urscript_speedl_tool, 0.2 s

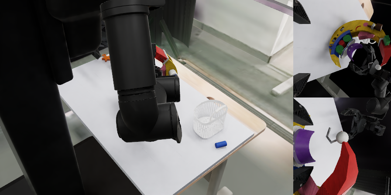R -21 755 962, -25 49 83, 96 7 25, 94. L -158 800 1103, 44 37 -82, -67 -47 -57, 108. Camera 898, 0 68 73, 100 0 0

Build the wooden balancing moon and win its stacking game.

speedl(in_tool([-0.001, 0.001, -0.111, 0.00, 0.00, 0.00]), a=5) # right
rq_move(33) # right
speedl(in_tool([0.000, 0.000, 0.000, 0.00, 0.00, 0.00]), a=5) # left
rq_move(1) # left
